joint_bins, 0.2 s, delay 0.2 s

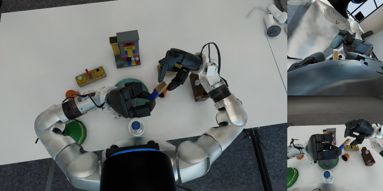R joints -47 -65 48 9 73 -44 49, 223 -94 284, -75 62 -21, 31 62 72, 35, tips -24 60 122, -24 110 123, -53 48 55. L joints -55 51 -63 -23 56 -11 63, 188 -52 261, 12 -93 -33, -75 -31 59, 21, tips 24 67 121, 28 104 117, 58 47 55. Camera 61 -17 725, 29 -3 -96, -10 -100 0

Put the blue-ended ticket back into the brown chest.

127 128 128 128 129 129 129 84 128 128 128 128 128 128 128 128 128 128 128 128 128 128 128 128 0 128 128 128 128 128 128 128 128 128
